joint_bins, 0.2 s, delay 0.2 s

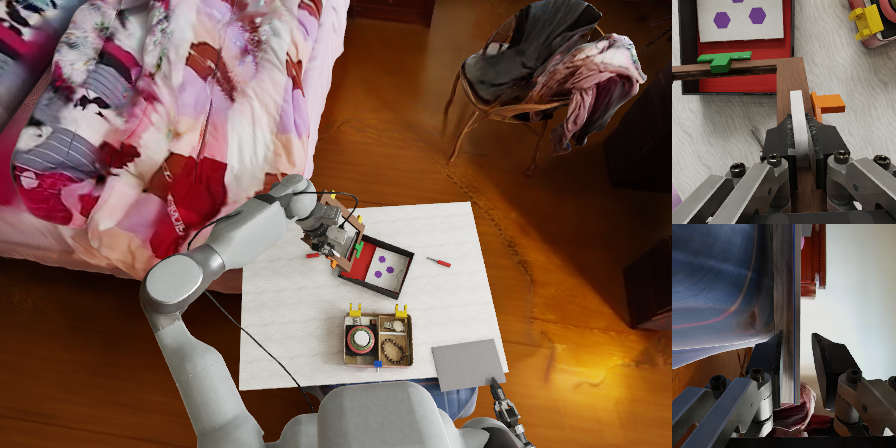R joints -115 51 25 69 -65 13 75, 169 -412 33, 98 21 0, 1 -1 100, 22. L joints -40 -66 85 -73 -39 15 68, 531 37 221, -9 -24 -97, -92 38 -1, 8. Camera 49 49 1391, 44 -2 -90, -6 -100 -1

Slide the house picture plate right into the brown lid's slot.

128 128 128 128 128 128 128 55 128 128 128 128 128 128 128 0
